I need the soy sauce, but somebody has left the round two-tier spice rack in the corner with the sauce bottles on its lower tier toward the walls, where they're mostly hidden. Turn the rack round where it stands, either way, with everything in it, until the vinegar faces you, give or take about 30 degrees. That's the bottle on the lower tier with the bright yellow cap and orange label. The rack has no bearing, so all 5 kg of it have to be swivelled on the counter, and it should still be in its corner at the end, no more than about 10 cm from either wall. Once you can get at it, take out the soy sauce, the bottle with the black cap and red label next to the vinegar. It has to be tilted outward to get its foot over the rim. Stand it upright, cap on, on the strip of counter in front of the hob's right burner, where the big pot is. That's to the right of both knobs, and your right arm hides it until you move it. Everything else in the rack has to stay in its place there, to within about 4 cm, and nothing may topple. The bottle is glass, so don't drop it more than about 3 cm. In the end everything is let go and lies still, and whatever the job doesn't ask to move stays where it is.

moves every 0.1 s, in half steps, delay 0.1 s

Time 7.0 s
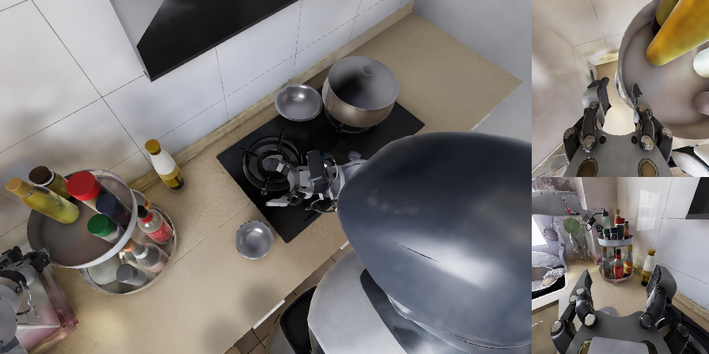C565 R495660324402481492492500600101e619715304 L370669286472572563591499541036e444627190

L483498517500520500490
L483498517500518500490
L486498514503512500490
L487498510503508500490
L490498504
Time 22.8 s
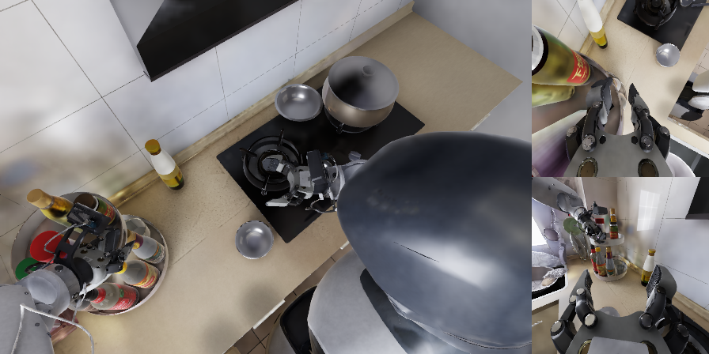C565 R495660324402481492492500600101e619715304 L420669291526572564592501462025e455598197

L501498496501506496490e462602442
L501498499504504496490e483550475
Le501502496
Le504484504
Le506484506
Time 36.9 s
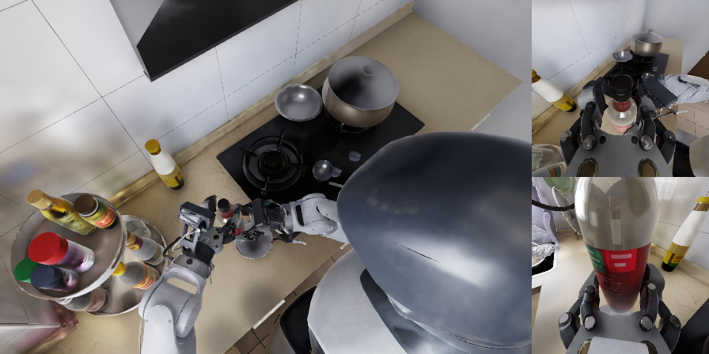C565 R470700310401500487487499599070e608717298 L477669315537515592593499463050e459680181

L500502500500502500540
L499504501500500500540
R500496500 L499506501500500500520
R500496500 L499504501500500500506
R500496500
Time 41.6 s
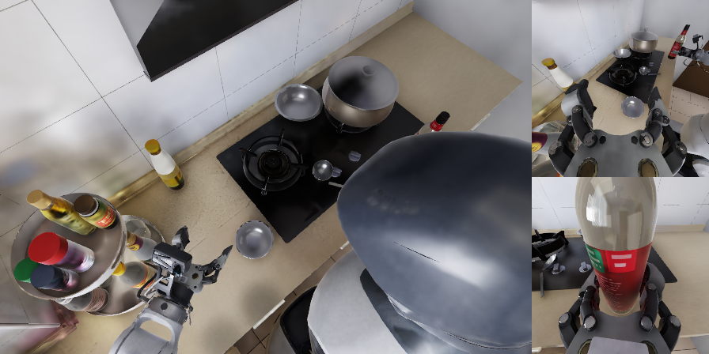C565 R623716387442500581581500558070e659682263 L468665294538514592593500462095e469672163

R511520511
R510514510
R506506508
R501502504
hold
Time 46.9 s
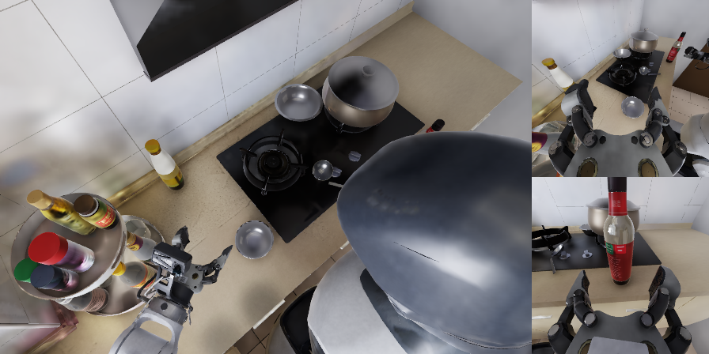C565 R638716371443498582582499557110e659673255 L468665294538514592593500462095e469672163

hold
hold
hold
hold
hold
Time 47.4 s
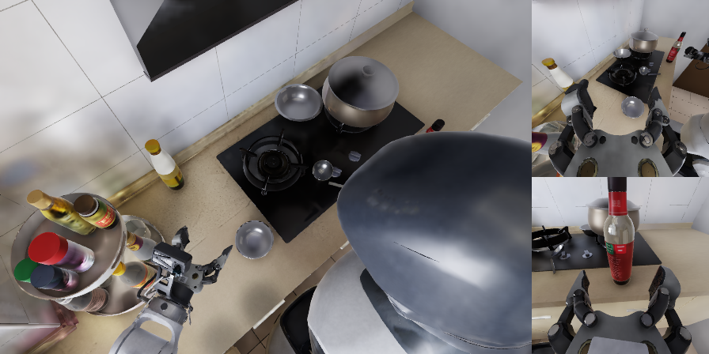C565 R638716371443498582582499557110e659673255 L468665294538514592593500462095e469672163

hold
hold
hold
hold
hold
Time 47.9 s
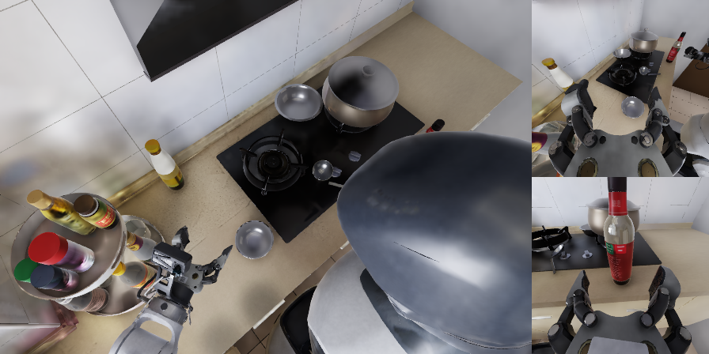C565 R638716371443498582582499557110e659673255 L468665294538514592593500462095e469672163

done
